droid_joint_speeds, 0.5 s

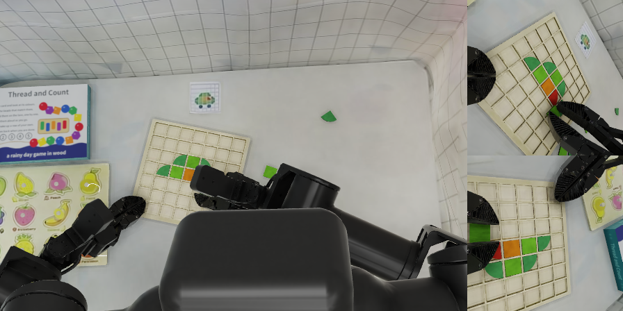R joints -2 -22 58 -105 -1 49 10, 232 67 32, 23 52 -82, 92 -40 0, 21. L joints 33 37 -11 -93 0 -4 -29, 216 210 21, 41 -59 -70, -82 -57 0, 0. Camera 95 17 1264, 16 -2 -99, -10 -99 0

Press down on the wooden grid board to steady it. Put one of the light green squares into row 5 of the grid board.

[-0.14, 0.02, 0.11, 0.14, 0.03, -0.08, 0.14, 0.87, 0.00, 0.00, 0.00, 0.00, 0.00, 0.00, 0.00, 1.00]
